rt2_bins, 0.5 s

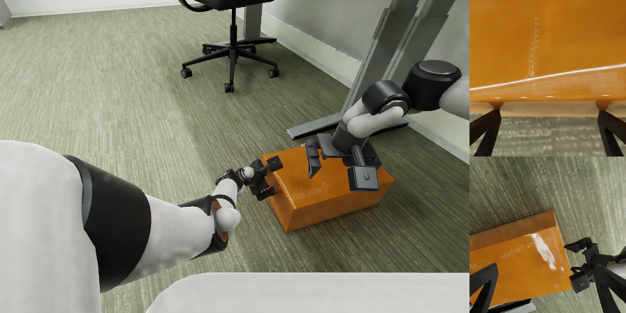R 405 -165 385, 1 2 -100, 1 100 2, 89. L 601 -79 111, 33 -65 -68, -94 -30 -17, 89. Base. Camera 63 59 776, 71 -1 -70, 0 -100 2

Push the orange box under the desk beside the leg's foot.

0 128 128 128 128 128 128 2 128 128 128 128 128 128 3 130 108 129
